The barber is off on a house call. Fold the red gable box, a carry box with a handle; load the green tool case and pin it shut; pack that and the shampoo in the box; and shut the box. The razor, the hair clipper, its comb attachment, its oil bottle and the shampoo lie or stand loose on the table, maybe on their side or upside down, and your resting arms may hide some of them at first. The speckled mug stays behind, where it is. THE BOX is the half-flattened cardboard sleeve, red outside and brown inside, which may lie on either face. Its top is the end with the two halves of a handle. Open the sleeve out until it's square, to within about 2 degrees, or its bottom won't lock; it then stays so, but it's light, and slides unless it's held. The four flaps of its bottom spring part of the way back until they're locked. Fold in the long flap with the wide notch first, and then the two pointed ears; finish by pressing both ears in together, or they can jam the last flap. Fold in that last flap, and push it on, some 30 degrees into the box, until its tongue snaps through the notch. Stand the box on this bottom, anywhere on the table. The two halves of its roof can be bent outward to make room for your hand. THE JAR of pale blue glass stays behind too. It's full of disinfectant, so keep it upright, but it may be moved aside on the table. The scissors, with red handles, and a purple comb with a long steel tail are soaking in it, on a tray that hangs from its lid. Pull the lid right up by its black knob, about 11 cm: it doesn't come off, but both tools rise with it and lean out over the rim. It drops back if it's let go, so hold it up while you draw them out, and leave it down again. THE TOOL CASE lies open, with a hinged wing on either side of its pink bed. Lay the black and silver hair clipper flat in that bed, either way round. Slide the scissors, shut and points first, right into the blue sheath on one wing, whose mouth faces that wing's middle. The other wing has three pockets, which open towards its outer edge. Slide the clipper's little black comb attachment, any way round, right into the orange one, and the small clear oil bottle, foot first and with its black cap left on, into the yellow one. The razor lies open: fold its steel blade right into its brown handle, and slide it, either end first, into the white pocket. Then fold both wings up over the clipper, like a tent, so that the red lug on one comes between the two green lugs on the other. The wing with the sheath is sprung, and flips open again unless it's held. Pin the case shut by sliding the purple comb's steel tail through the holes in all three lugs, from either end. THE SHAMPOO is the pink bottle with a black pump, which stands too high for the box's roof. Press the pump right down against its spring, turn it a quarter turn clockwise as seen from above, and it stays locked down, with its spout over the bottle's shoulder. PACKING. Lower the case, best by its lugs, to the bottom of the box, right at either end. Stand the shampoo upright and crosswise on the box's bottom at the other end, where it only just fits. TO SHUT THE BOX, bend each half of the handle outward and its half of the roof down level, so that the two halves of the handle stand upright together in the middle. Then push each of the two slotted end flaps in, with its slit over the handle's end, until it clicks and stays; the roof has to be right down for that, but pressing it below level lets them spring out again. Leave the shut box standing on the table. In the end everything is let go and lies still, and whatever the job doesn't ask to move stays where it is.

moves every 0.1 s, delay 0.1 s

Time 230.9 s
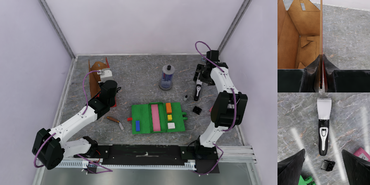C560 R595711385516589543595498468073 L454687373482527594598500519002

L499503499
L499503499
L500502499
L499503499
L500503500
L499503500
L500502500
L500502500
L503503500498500507499
L506503501497500513499
L508504502496499519499
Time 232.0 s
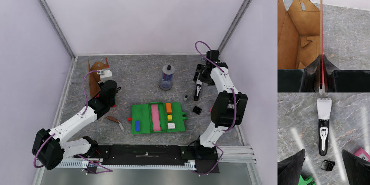C560 R595711385516589543595498468073 L454687373481527594598503519002

L509503503495499523499
L508503503495500524499
L508503503495500524499
L505503502496500517514
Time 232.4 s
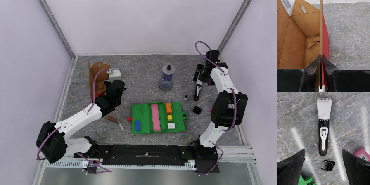C560 R595711385516589543595498468073 L457687374475526593595525519002

L503502502497500511514
L500501501499500505512
L502494503
L504491504504500498500
